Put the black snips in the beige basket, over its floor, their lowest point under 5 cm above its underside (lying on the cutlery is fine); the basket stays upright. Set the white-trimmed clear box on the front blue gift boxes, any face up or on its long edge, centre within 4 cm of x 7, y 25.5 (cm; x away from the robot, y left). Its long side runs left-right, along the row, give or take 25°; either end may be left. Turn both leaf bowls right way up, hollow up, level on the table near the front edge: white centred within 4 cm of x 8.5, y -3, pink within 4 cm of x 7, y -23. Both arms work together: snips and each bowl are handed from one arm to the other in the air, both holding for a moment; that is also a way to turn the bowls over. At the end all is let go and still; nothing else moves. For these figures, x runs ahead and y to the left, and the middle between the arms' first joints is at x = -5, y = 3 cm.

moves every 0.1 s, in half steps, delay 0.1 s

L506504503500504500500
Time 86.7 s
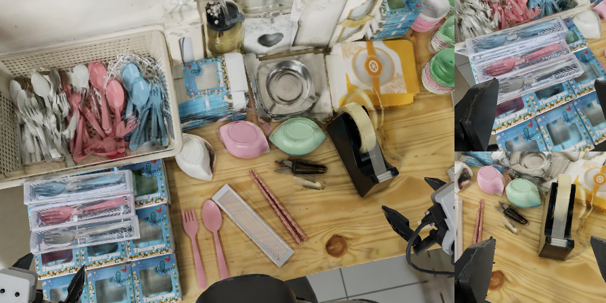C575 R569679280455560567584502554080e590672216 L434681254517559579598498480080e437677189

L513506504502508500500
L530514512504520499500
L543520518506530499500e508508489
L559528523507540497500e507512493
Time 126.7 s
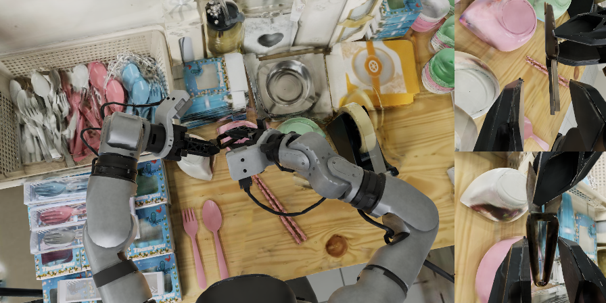C575 R498705310430564532478438575024e571677271 L493705304579561501557426464038e458666265

L508506503
L510508502
L512508502500502502500
L514508502
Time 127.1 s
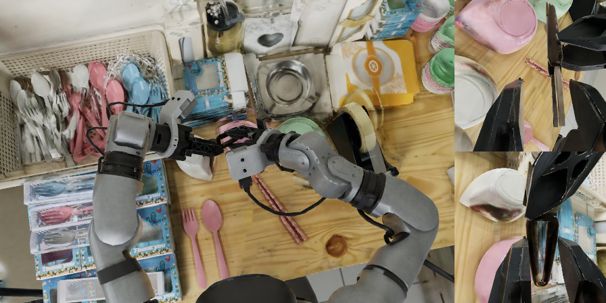C575 R498705310430564532478438575024e571677271 L495706305579562501558426465038e460666266

L508504501500502500463
L502500502500500500463
L500500500500502500478
L498506502501500504491
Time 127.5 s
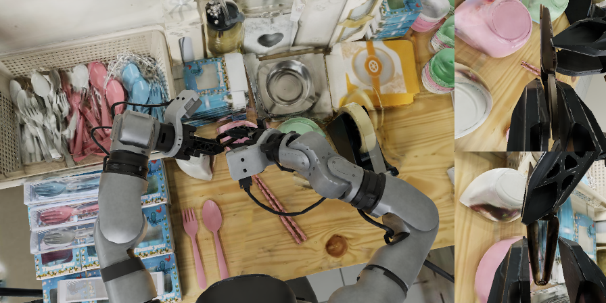C575 R498705310430564532478438575024e571677271 L497706305580560500556425465010e461667266

L498504502501500504492
L498504502501500504492
L498502502502500502492
hold
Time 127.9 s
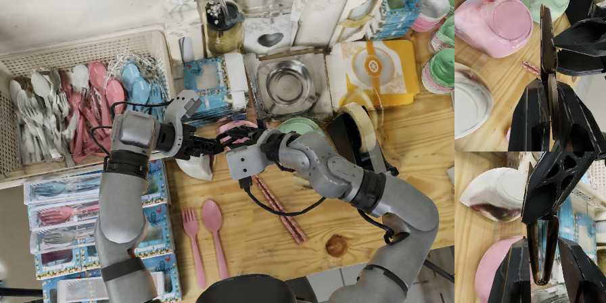C575 R498705310430564532478438575024e571677271 L497706305580560500556425465009e462667266

hold
L496504501
L496504501
L498502502
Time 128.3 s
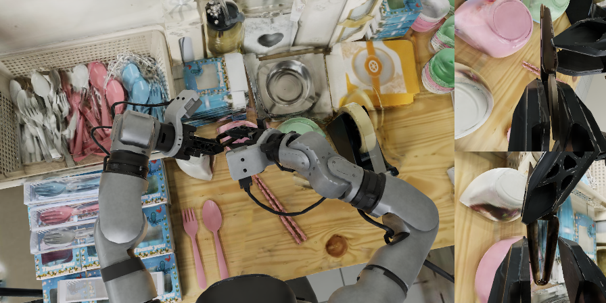C575 R498705310430564532478438575024e571677271 L497706305580560500556425464009e461667266

L498504502
L498504502
hold
L498502502
hold
L498504500
L498504500
hold
L498504502
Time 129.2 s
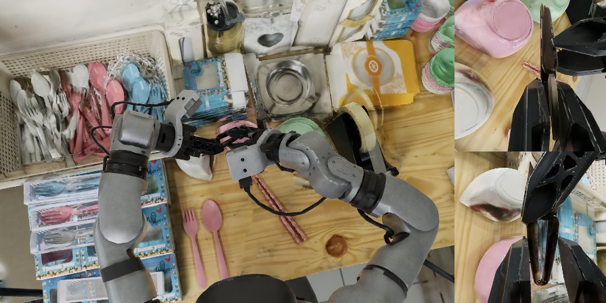C575 R498705310430564532478438575024e571677271 L497706305580560500556426464009e461667266

R500502500500500500521 L498504502
R500502500500500500521 L498504502
R500502500500500500513
hold
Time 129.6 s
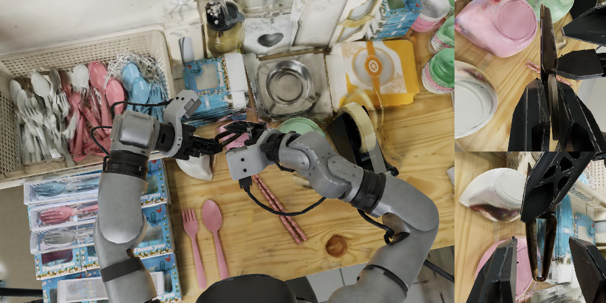C575 R498705310430563532478438575043e571677271 L496707305579562500558427464009e461667266

L502498498
L502498498
hold
R509494496
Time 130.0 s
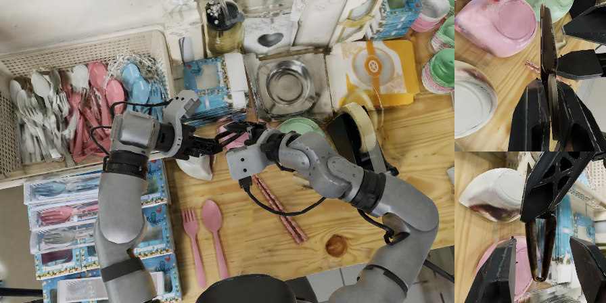C575 R498705310430563532478437575044e571677270 L496707305579561500557426464009e461667266

R518486491
R524480482495504505500 L494496501502500502492
R525478472492508509500 L485492505505498505492
R520484469487516516500 L463482512515492509492
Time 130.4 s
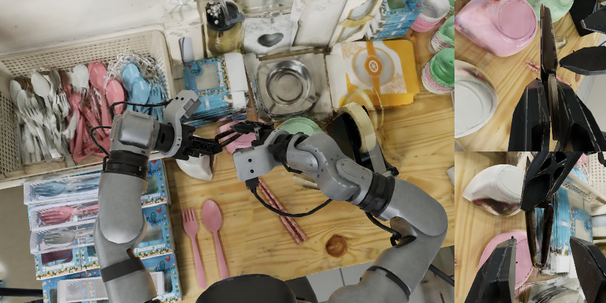C575 R502703309430563533480438576044e574676268 L495707305579562500558427464009e460667266

R514488470482522521500 L446474519520488512492
R505498472480524523535 L444462520525486511492
R502500478482526521535 L445462523526488511492
R501502482485522518521 L449462521525490509492
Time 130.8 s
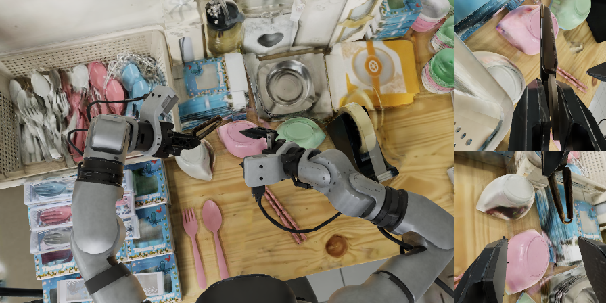C575 R505702304427558537498445583067e578677264 L484704309572568515568437462009e453664262

R500506480485520518500 L449464521526490511492
R502508480485522518500 L443464524528488513492
R500508480485520516500 L445466523526488511492
R493508484483522513500 L446474527526488513492
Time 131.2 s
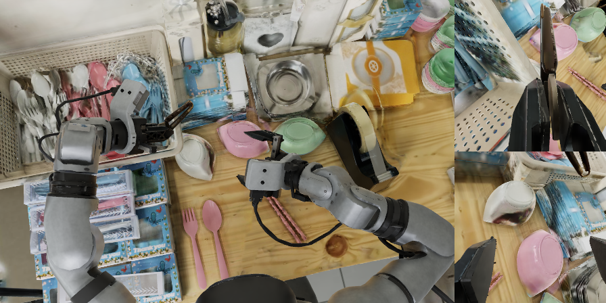C575 R505703301427553542516453587079e578681262 L472699312564571531576449460009e446661257

R488512490479524513500 L437482531530484516492
R490516490482520509500 L446486529526486513492
R484518497481522505500 L448500529524486514492
R475522504479526502500 L441512532525486517492
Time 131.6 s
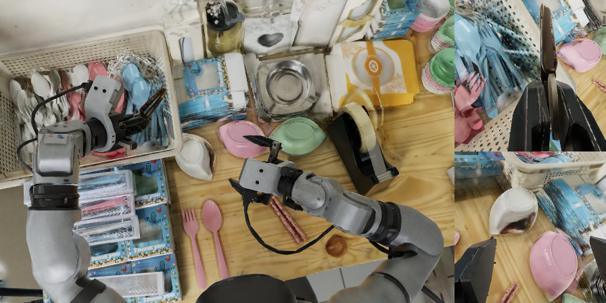C575 R502703300428551547532464588079e574687263 L462697317554570546583462460009e442661254

R477524502480522500500 L448510529524486514492
R482528507478524496500 L447512533526486515492
R476526510478526496500 L445518537527484517492
R475524506480520496500e445512521 L449516534524486514492
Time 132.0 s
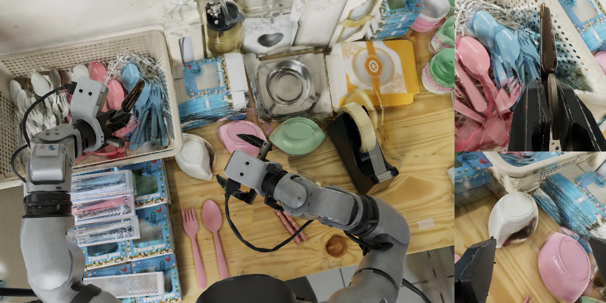C575 R497705302434555552546474585079e564693267 L452702321542569559590475464009e439664251

R476530508476524496500e446506517 L452510532524486514492
R468532508474528497500 L452510532524486512492
R466526498478518500500 L466506522519490509492
R477524504480520496500 L474496518513492506492
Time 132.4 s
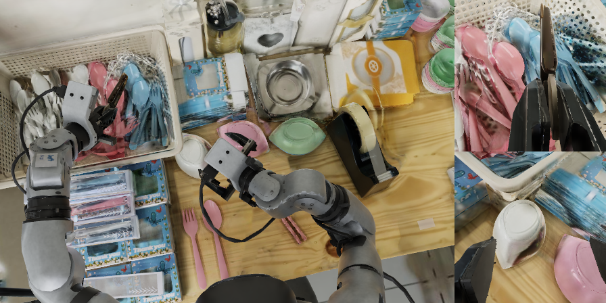C575 R492708304442560555558484580079e553696270 L445706325534565568594486468009e438668250

R475518506482520497500e469490513 L486494512509496504492
R465518500480518500500e469486513 L484498509508494503492e500516500
R480516496488510498500 L491498506506496501492e498514498
R479518492488508500500 L495492507
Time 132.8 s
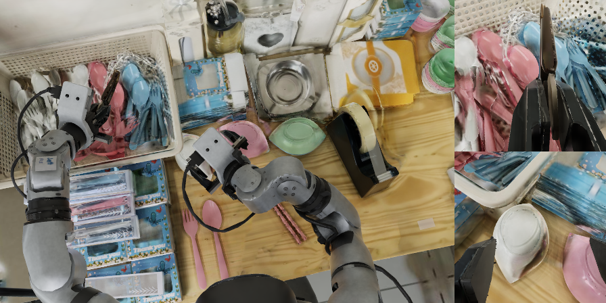C575 R488711307451567556570492571079e546695271 L441707327528562573595491471009e438670250

R477512494490506500500 L499488506
R476510496490506500500 L499492504
R479508494492506501500 L502494502
R481508494494504499500 L502494502
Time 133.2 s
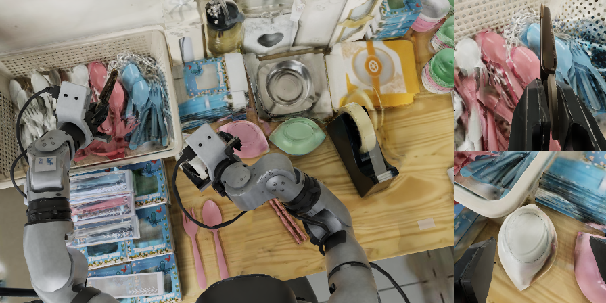C575 R485713308455570555575497566079e542695272 L440707328528562574595491471009e438671250

R483506493 L502492502
R485506493496500499500 L500494502
R483506495494504501500 L500494502
R483504495 L500494502
